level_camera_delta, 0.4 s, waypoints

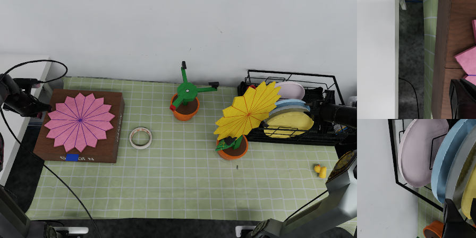R 513 659 417, -20 74 64, 0 65 -76, 19. L -441 754 400, 0 99 14, 100 0 1, 0. Camera 893, 7 88 47, 100 -8 0

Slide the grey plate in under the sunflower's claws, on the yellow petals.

R489540528500501501499
